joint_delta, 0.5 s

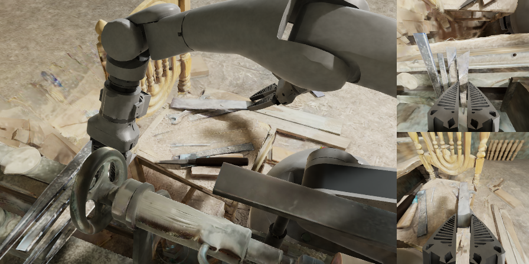R joints -84 -10 8 -137 10 -57 4, 438 -274 77, 72 5 -69, 7 -100 0, 40. L joints -70 12 151 -67 -41 26 -63, 653 309 310, 15 38 -91, -99 13 -11, 23. Camera 316 634 981, 22 -60 -77, -94 -34 0

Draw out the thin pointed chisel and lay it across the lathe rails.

R481501498525497560503460 L505506505499501497508477
